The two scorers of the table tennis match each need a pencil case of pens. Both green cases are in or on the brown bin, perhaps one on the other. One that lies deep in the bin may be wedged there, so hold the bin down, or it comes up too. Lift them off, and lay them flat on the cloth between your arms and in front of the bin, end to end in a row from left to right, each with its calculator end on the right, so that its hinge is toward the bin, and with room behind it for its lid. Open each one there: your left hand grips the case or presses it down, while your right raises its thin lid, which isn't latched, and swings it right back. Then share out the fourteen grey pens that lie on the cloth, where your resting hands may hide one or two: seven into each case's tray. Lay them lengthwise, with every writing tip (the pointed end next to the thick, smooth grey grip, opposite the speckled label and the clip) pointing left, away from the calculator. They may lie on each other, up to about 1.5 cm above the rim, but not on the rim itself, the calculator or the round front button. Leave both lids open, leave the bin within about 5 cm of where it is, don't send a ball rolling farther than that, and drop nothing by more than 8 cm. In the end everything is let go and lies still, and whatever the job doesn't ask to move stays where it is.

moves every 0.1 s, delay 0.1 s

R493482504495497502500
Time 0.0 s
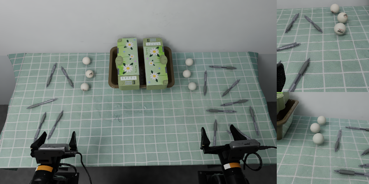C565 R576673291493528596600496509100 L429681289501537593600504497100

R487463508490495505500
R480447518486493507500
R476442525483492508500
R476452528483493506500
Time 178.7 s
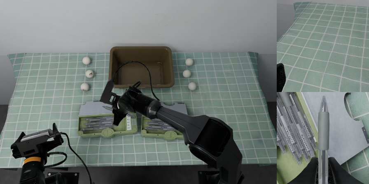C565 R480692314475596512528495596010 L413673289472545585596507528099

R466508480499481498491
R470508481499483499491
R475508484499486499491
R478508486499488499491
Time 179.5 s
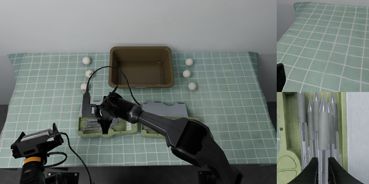C565 R465695306475597505497494600010 L413673289472545585596507528099

R491511492498497500491
R492512493
R493512494
R493512495
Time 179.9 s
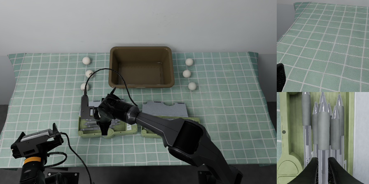C565 R464698305477597504493494600010 L413673289472545585596507528099

R493509495
R493507495
R494507495
R495507495
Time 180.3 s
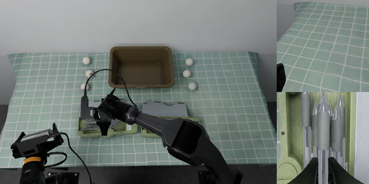C565 R463699305476597504493494600010 L413673289472545585596507528099

R495506495
R496505495
R497503497
R499502498
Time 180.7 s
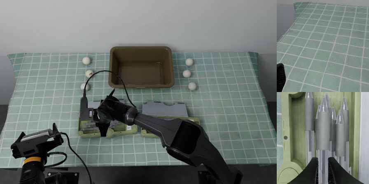C565 R462700304475597503493495600010 L413673289472545585596507528099

hold
hold
hold
hold
R500499500500500500514
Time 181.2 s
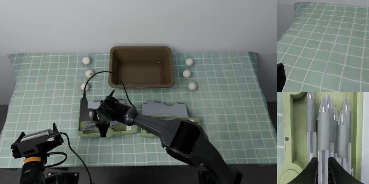C565 R462701304475597503493496600010 L413673289472545585596507528099

R500499500500500500509
R503483503500501500505
R505466505501502501500
R513459513501505502500
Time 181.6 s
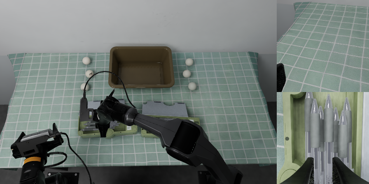C565 R462700303476597502493496600019 L413673289472545585596507528099

R520457520502508503500
R527464527503511503509
R532471528502512503509
R535476525502513502509
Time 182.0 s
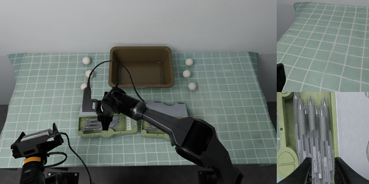C565 R467687309472596506501494600025 L413673289472545585596507528099

R535477525503513503505
R534476524504513504507
R535476524504512504505
R536476523504512504507
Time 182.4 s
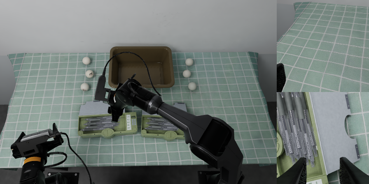C565 R478681316470595511515493599035 L413673289472545585596507528099

R537477522504513504505
R538477520504513504508
R539478519505513504506
R540479517505513504508
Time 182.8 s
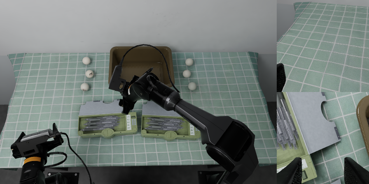C565 R490674322468593518529491595045 L413673289472545585596507528099

R541479516505513504505
R542480514505513503507
R542480513505514503506
R543481510505514504508
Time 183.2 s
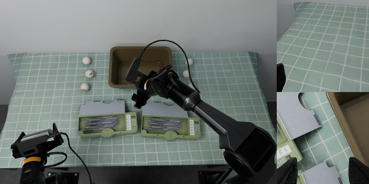C565 R503668326467591526542489590055 L413673289472545585596507528099

R544482509505514504506
R544483507506514504508
R544484505506514504506
R544485503506514504508
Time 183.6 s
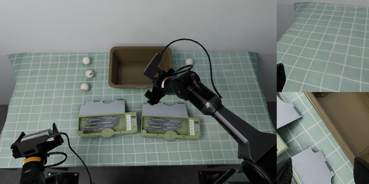C565 R517663328468588535556488582065 L413673289472545585596507528099

R545485501506514503506
R545486499506514503509
R545487498506515503507
R544489495507515503509
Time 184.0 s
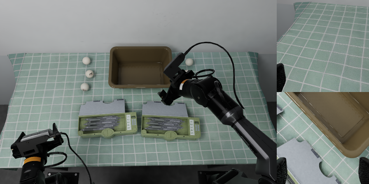C565 R531659327470585544569487571077 L413673289472545585596507528099

R544490494507515504506
R544492492507515504509
R544492490507515503507
R542494487507516504510
